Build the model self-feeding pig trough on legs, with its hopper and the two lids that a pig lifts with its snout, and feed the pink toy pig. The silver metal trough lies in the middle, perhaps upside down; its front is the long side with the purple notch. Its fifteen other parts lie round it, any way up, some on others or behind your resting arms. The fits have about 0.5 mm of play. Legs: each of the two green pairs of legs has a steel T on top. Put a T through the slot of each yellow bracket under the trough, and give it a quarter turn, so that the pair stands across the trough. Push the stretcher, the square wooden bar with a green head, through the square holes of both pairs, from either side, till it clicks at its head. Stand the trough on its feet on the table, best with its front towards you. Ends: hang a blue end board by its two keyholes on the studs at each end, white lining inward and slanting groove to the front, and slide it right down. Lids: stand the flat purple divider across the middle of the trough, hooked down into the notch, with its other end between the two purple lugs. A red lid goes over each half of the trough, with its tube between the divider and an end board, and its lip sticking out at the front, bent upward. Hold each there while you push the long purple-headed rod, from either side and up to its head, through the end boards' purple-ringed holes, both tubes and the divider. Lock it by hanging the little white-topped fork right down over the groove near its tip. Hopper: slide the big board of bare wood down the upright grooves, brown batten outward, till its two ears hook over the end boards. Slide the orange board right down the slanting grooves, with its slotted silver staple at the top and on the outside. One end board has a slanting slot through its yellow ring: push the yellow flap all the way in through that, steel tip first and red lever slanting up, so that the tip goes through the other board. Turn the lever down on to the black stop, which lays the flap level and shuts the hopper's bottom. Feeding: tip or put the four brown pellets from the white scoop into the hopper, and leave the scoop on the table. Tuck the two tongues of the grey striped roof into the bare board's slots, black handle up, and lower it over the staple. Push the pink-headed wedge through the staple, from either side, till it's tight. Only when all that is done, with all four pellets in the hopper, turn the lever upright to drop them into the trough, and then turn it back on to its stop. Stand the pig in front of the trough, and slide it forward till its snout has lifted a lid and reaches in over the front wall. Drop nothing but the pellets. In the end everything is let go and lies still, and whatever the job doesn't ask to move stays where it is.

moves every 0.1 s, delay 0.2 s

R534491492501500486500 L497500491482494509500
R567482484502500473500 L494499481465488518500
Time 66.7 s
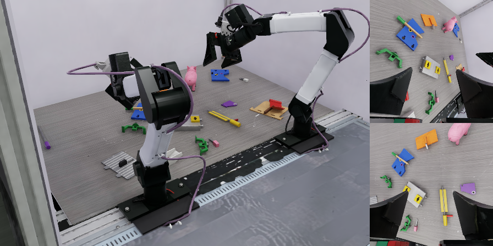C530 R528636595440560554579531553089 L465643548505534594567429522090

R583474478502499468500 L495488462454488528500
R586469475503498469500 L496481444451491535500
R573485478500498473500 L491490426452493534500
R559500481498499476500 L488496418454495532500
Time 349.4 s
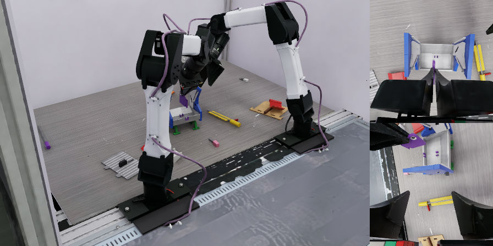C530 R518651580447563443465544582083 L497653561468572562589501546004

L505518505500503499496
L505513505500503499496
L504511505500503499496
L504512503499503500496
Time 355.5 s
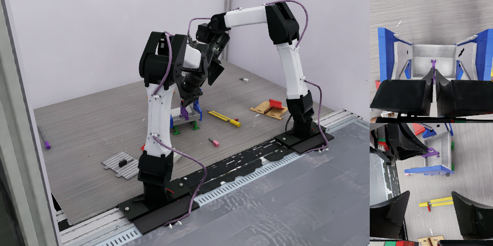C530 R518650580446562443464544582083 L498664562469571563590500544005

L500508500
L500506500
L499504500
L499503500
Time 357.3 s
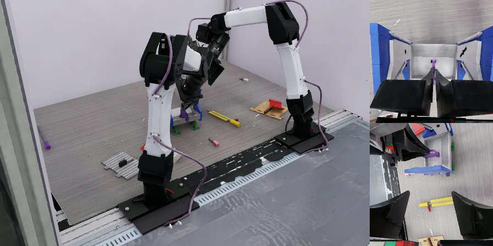C530 R518650580446562443464544582083 L498666562469571563590500544007

L500497499
L500493501
L501493501
L500493501
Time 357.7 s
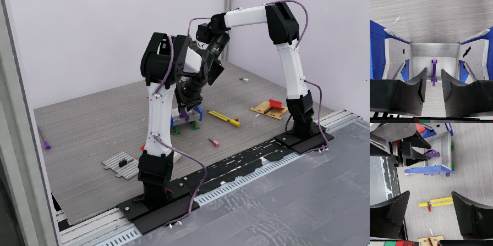C530 R518650580446562443464544582083 L498669562468572562590502544029

L502482501503499499500
L503470500504499498500
L504467494503499499500
L505467488
L508466482
L510467476499499500500
L505475469496499501500
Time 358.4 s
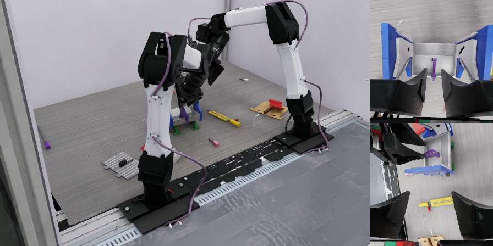C530 R518650580446562443464544582083 L499661560469571564590499544029

L500483464494499502500
L495486460493497501507
L493486458493496500507
L488488449491492495510
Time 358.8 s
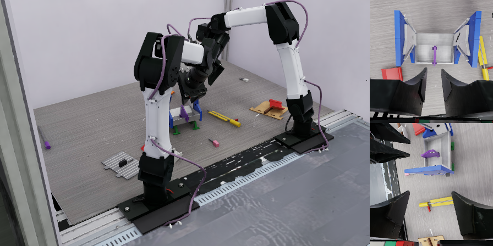C530 R518650580446562443464544582083 L501655552470572563590499544031

L483490443489488491506
L478498435486479482512
L476507430483471474509
L475520440482463469514
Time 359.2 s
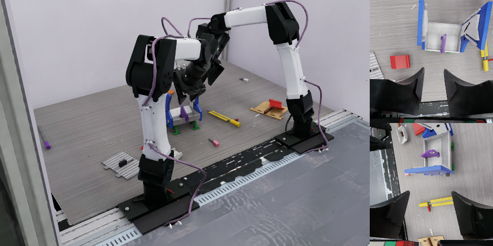C530 R518650580446562443464544582083 L498648540471576559585493552042

L478528450482458467509
L484536465482455466514
L488540474481454465509
L490537485485454464514
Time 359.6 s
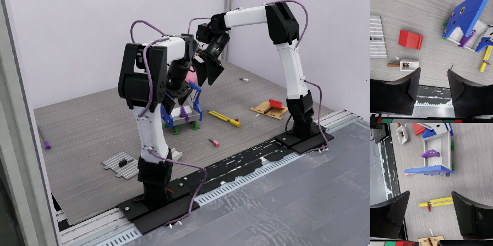C530 R518650580446562443464544582083 L488653527475589539555480581058

L492534494488454464509
L492531497490454465510
L491527501492454466505
L489525502493456468500
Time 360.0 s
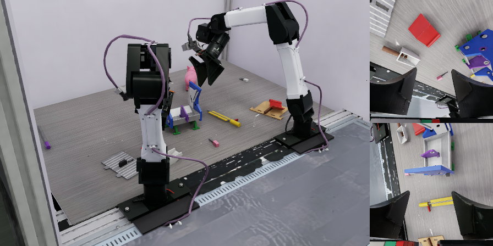C530 R518650580446562443464544582083 L482663524490597520504480598072

L488523501494459470500
L486521500495465476500
L483520500495470481500
L496522499495482487500
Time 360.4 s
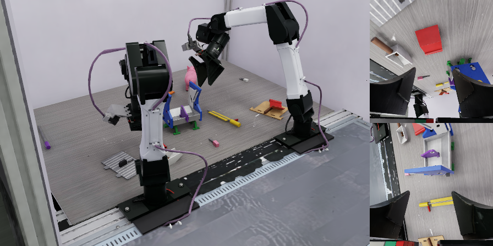C530 R518650580446562443464544582083 L474670524505599515458489590075

L510525498495492490500
L517519497496498492500
L516511497497500493500
L511504498498500494500
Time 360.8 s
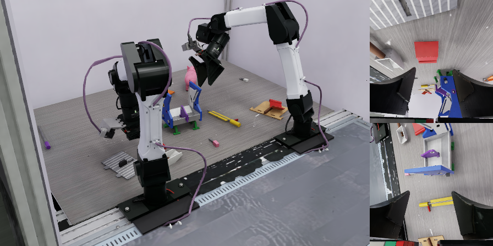C530 R518650580446562443464544582083 L472677524510599513445494583075

L510503497497500494500
L511504495496500494500
L511504494496500494500
L509503495496500494500
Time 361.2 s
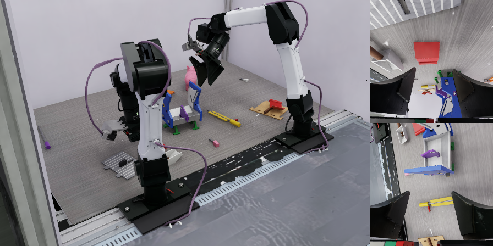C530 R518650580446562443464544582083 L472677525510598515445493583075

L507502495497500496500
L505501495498500497500
L503500495
L502500496
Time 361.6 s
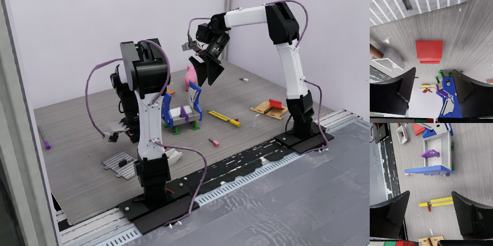C530 R518650580446562443464544582083 L474678525514598513444497583075

L501500496
L500500498
hold
hold
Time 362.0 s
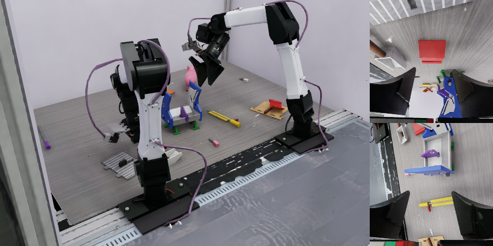C530 R518650580446562443464544582083 L475678524515598512444499583075

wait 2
L501506502500500501500
L503511503500500502500
L504515504
L501512507
L498512508501499503500
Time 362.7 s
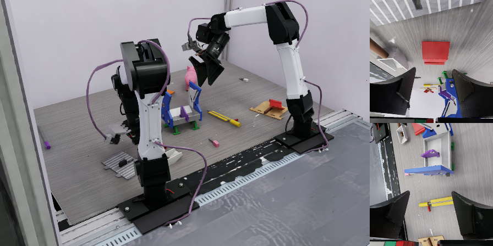C530 R518650580446562443464544582083 L477680523516598510445500583075

L497511509502499503500
L498512507
L498512506501500502500
L497512505
